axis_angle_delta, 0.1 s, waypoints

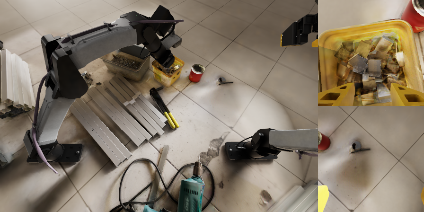R 267 -448 317, 49 -2 -87, -3 -100 1, 94. L 394 -55 132, 35 -41 -84, -78 -62 -2, 36. Camera -77 -4 552, 47 -2 -88, -1 -100 2

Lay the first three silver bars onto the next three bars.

right position: 0.0 0.0 0.0
left position: -3.8 4.5 2.0; rotation: 0.38 -0.02 -0.93 16.9; gripper: 3.6
